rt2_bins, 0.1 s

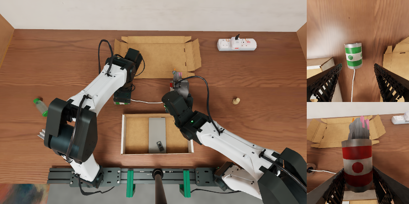R 330 -75 121, 76 1 -64, 2 -100 1, 52. L 349 157 89, 8 20 -98, 100 -5 8, 77. Camera 65 30 790, 32 -1 -95, 0 -100 1

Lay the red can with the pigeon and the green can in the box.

0 128 128 128 128 128 128 147 128 128 126 128 128 128 48
